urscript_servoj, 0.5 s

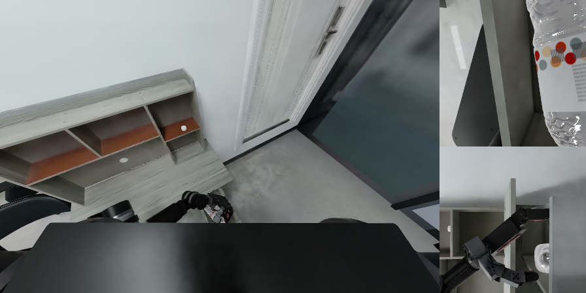R joints 81 -79 -144 -76 -17 42 -142, 181 -194 323, 84 -41 -36, 21 84 -49, 105, tips -33 87 165, 38 199 218, 34 227 195, 34 246 163. L joints 54 105 147 33 115 38 34, 270 24 270, -80 -51 -33, -39 1 92, 91, tips -28 -96 160, 8 -192 195, -2 -210 166, -5 -222 132. Torso joints 21. Base. Camera 113 0 1264, 61 1 -79, 0 -100 -1
servoj([1.4182, -1.3744, -2.5138, -1.3310, -0.3029, 0.7324, -2.4794]) # right
rq_move(26) # right
set_thumb([-0.033, 0.087, 0.165]) # right
set_index([0.038, 0.199, 0.218]) # right
set_middle([0.034, 0.227, 0.195]) # right
set_ring([0.034, 0.246, 0.163]) # right
servoj([0.9380, 1.8331, 2.5611, 0.5707, 1.9991, 0.6666, 0.5901]) # left
rq_move(64) # left
set_thumb([-0.028, -0.096, 0.160]) # left
set_index([0.008, -0.192, 0.195]) # left
set_middle([-0.002, -0.210, 0.166]) # left
set_ring([-0.005, -0.222, 0.132]) # left
set_torso([0.021])
set_base([0.000, 0.000, 0.0000])

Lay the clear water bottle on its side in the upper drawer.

set_thumb([-0.033, 0.087, 0.166]) # right
set_middle([0.035, 0.227, 0.195]) # right
servoj([0.9508, 1.8177, 2.5492, 0.6228, 2.0426, 0.6843, 0.5507]) # left
rq_move(65) # left
set_index([0.008, -0.191, 0.195]) # left
set_middle([0.000, -0.214, 0.169]) # left
set_ring([-0.002, -0.229, 0.137]) # left
